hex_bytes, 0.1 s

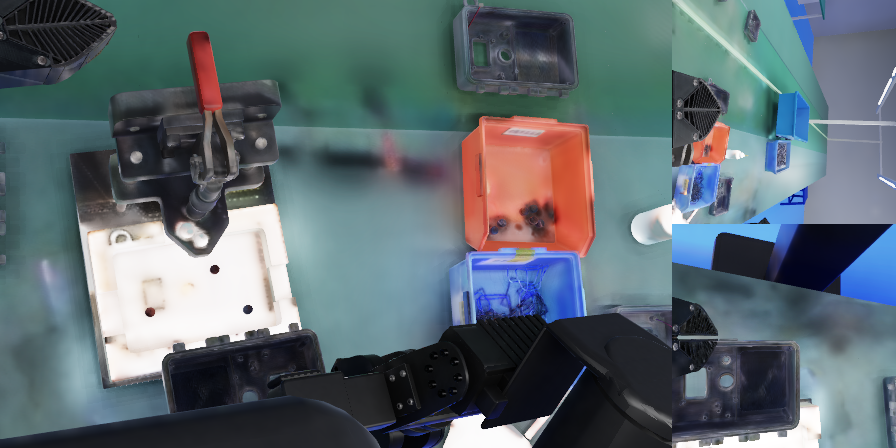R 184 747 -31, -30 92 -24, -19 19 96, 4. L 1 486 200, 94 21 28, 28 0 -96, 0. Camera 866, 28 94 19, 96 -28 0

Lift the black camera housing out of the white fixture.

7D87C1812800800800FFF800800800800800800FFF
